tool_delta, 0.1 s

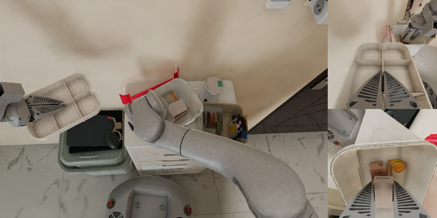R 36 838 326, 20 92 33, -50 -19 84, 51. L -324 730 309, 60 71 37, 52 0 -85, 3. Base. Camera 931, 3 92 38, 100 -3 0

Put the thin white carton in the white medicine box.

R500500500500500500513 L500500500500500500497 B500500500
